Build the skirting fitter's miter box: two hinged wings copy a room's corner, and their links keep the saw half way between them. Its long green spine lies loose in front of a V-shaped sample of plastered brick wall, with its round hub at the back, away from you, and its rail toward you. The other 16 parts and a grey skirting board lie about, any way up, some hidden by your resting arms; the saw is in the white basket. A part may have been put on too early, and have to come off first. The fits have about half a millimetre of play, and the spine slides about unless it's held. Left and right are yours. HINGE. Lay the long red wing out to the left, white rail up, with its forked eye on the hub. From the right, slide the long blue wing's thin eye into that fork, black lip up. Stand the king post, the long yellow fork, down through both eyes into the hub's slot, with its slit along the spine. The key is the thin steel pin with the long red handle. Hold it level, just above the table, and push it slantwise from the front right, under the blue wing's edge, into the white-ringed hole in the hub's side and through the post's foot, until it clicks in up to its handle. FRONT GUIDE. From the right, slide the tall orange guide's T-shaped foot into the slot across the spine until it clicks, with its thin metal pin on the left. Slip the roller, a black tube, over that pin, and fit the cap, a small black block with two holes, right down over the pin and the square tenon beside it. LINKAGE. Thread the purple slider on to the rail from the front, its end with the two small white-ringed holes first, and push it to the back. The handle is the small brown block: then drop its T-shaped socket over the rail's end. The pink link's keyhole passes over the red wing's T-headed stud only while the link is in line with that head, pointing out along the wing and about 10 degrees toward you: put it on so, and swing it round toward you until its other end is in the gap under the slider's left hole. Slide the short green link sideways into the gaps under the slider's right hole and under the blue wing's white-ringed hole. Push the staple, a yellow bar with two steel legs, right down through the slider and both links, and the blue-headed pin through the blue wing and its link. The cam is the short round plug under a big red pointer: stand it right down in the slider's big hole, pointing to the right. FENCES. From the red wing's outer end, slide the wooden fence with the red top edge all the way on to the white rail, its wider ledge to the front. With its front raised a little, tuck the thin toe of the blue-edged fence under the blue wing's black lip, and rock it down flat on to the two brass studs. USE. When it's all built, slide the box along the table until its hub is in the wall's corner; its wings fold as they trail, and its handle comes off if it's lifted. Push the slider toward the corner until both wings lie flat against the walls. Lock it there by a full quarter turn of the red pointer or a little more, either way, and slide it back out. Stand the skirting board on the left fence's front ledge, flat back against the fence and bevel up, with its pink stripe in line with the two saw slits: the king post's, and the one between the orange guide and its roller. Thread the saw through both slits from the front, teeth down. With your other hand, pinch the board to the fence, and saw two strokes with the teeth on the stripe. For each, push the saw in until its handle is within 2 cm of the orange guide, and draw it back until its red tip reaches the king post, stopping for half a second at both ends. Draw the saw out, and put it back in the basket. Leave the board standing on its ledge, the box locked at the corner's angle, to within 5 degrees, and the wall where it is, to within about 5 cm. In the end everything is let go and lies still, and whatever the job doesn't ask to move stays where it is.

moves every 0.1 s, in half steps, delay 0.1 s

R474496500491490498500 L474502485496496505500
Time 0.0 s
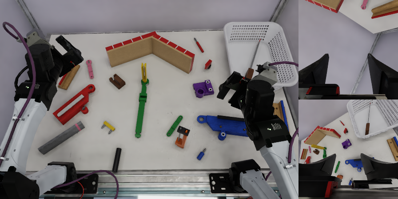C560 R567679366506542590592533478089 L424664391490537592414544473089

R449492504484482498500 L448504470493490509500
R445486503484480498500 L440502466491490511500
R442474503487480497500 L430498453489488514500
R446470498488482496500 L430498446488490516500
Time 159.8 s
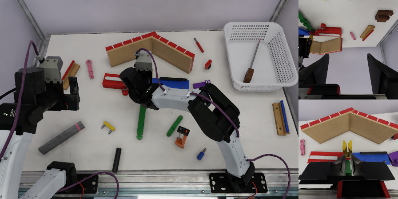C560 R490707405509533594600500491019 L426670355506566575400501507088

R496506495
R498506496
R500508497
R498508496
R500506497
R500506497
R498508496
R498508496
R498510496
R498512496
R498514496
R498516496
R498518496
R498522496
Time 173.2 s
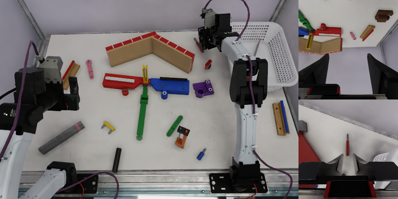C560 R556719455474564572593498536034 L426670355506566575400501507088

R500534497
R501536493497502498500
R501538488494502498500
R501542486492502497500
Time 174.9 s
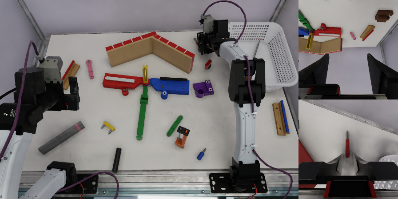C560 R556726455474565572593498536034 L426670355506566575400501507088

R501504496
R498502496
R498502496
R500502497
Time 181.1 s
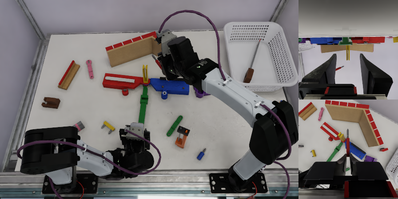C560 R507685390459562567585500553010 L483718347510518598400499510054

R495548438497498498491
R493550447498498499491
R490556467
R487554487505502504491
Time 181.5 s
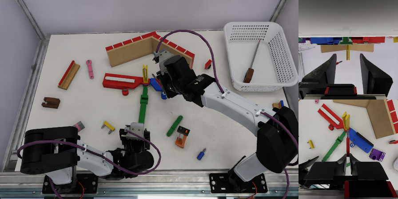C560 R508698378460568561583499555010 L483718347510518598400500510054

R483554502508502506491
R483560512509502507491
R482572517508502506491
R484574518506502505491
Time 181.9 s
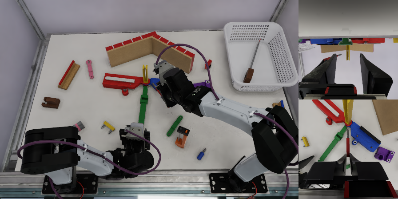C560 R508709375460568561583499555010 L483718347510518598400499510054

R485564516506500505491
R486544515508500506491
R486532515509500507491
R487526513508500506491
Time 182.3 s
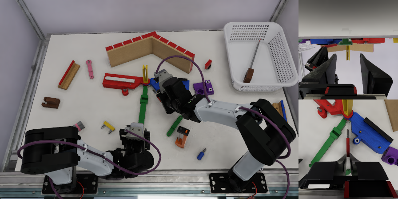C560 R508721375460569561583499555010 L483718347510518598400499510054

R486522515506500505491
R487518517
R485514519
R487514517
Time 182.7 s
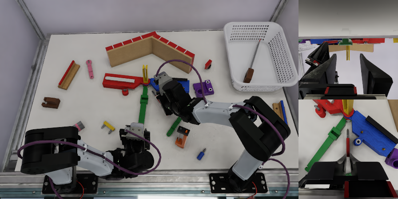C560 R507725376459567562583500555010 L483718347510518598400499510054

R489514517
R489512517
R491508515
R490504513
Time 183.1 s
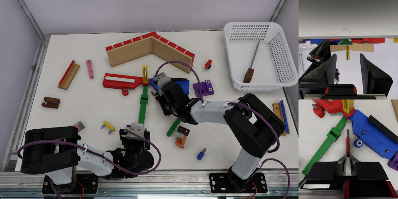C560 R506727377459567562583500555010 L483718347510518598400499510054

R491500511
R493498509
R495498509
R495498509
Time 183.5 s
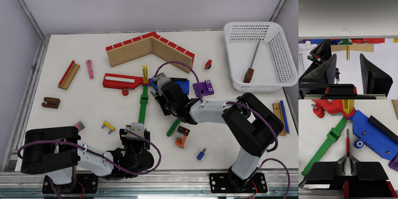C560 R506728378459566563583500555010 L483718347510518598401499510054

R495498509
R495498506
R496498505
R498498503
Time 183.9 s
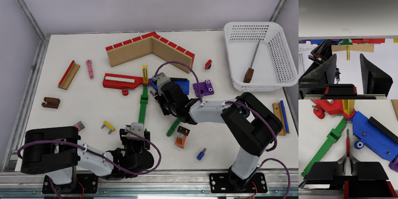C560 R505728378459566563583500555010 L483718347510518598401499510054

R498498503
hold
hold
hold
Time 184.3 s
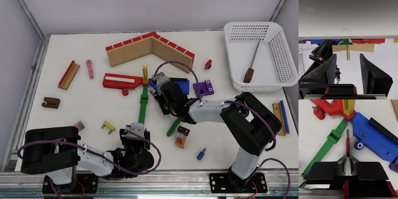C560 R505728379458565563583500555010 L483718347510518598401499510054

hold
L509508512499500494500
L516514522500502490500
L517514521500502490500
L507516523501500493500
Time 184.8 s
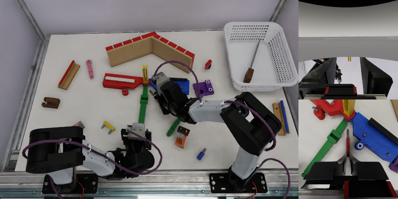C560 R505728379459566563583500555010 L485720348511518598401500511054

L499514517
L493518515501498498500
L489516511
L484514511
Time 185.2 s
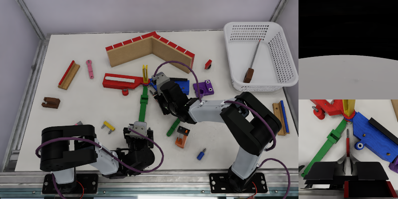C560 R505728379459566563583500555010 L487722350512518598401502512054

L483514512500498503500
L480518513
L477522510498496506500
L477520507498496506500
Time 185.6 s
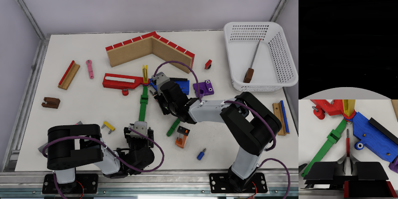C560 R505728379459566563583500555010 L487724351512517598401502512054

L479516507498496506500
L479514507
L481510505
L484508505
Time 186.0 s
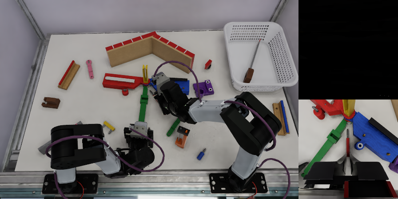C560 R505728379459566563583500555010 L486726351511518598401500511054

L484506505
L484506505
L485506503
L487506500
L493504499
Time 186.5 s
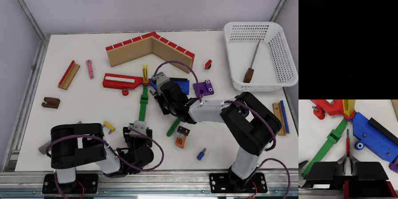C560 R505728379459566563583500555010 L485726352510518598401499510054

L496502499
hold
hold
L500500500501500498460
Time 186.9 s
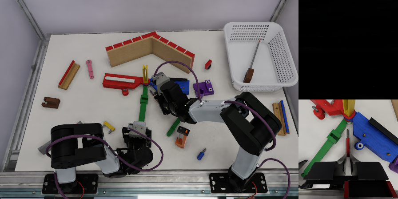C560 R505728379459566563583500555010 L484727352509518598401498510054

L500500500501500498460
L500498500501500498460
L502498501501500498477
L502498501500500500477
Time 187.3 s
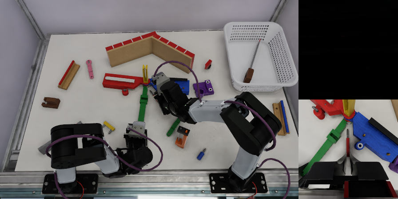C560 R505728379459566563583500555010 L484727352510518598401499510024

L502498501500500500476
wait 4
R499500504500502500491
R497502510500504500491
R497502510
R497502510
R498506509
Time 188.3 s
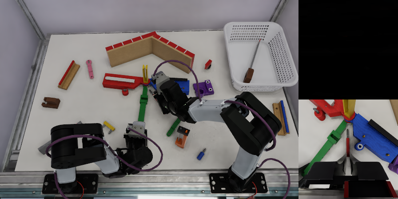C560 R504727379458565563583500555010 L484727352510518598401499510024

R500510510
R499510512
R499510512
R500514510
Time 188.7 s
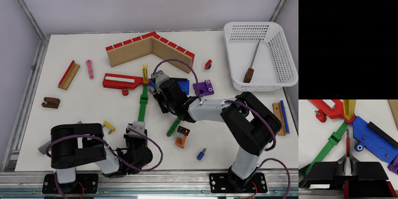C560 R503726380458565564583500555010 L484727352510518598401499510024

R500516510
R501516508
R502516507
R504516505
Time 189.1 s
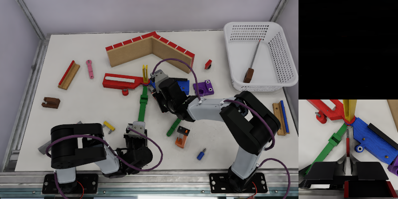C560 R503726381458565564583500555010 L484727352510518598401499510024

R504516505
R504516505
R504514505
R502506507
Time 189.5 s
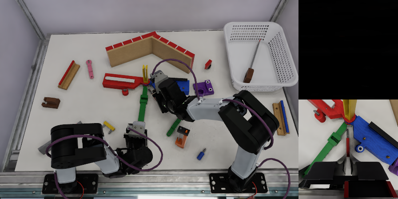C560 R503727381459566563583500555010 L484727352510518598401499510024

R502500507
R504500505
R502500504
hold
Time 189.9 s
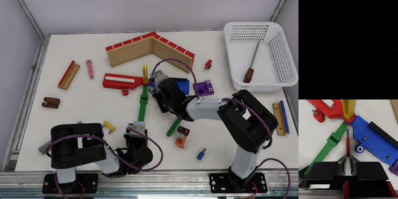C560 R503728381459566563584500555010 L484727352510518598401499510024

hold
hold
hold
hold
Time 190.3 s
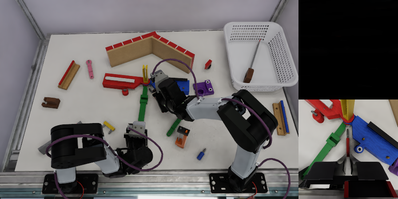C560 R503728381460566564584499554010 L484727352510518598401499510024

hold
R505502496500502500491
R509504495
R509504495
R508504493
R505504494
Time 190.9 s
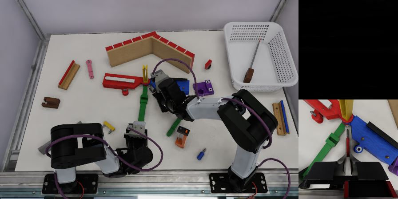C560 R504728382461566564585499553010 L484727352510518598401499510024

R504504495
R502504497
R501504498
R500504500
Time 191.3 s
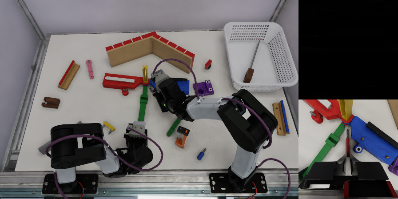C560 R504728382461566564585499553010 L484727352510518598401499510024

R500504500
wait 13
R501504493
R503506487
R504506485
R504506485
R505506486
R504506488
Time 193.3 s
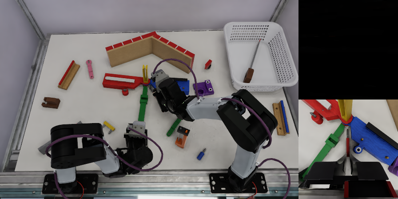C560 R504728382460565565585499553010 L484727352510519598401499510024

R505506491
R503506492
R502506494
R501506496
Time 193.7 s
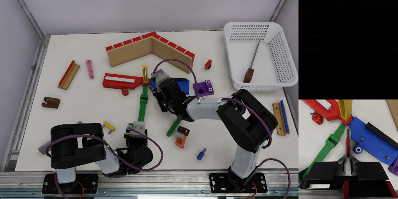C560 R504728382460565565585500553010 L484727352510519598401499510024

R501506498
R502506497
R501504498
R501506496
R501506496
R501506496
R500504497
R500506497
R501506496
R501504498
R501504498
R501504498
R500504497
R501504498
R501504498
R501504498
R502504497
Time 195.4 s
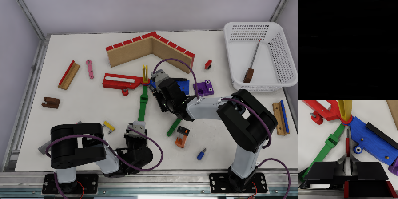C560 R504728382461565565585499552010 L484727352510519598401499510024

R497504498
R494504498498498499491
R493504499
R492504501
R492504501
